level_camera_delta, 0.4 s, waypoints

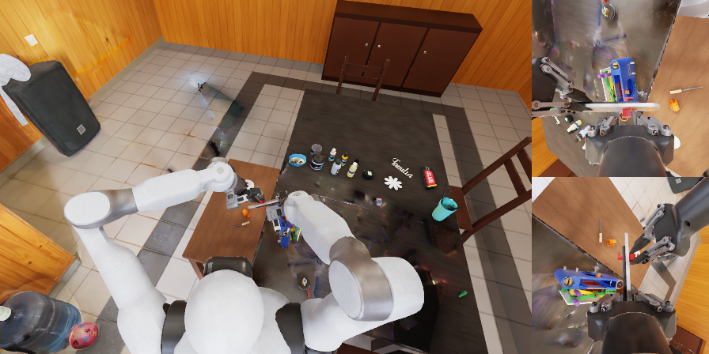R 73 869 588, -15 76 63, -31 -64 70, 14. L 1 894 603, 46 85 26, -88 47 2, 27. Camera 1162, 2 77 63, 100 -2 0

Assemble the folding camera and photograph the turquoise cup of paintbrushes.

R500500500500500500486 L503499500500500501473
